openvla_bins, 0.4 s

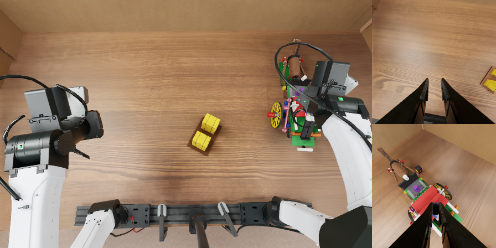R 411 -69 651, 54 -13 83, 64 71 -30, 13. L -266 -10 593, -9 -21 97, 99 -16 5, 25. Camera 791, 0 -32 -95

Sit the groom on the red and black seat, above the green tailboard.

128 129 131 128 128 128 0 128 128 128 128 128 128 71
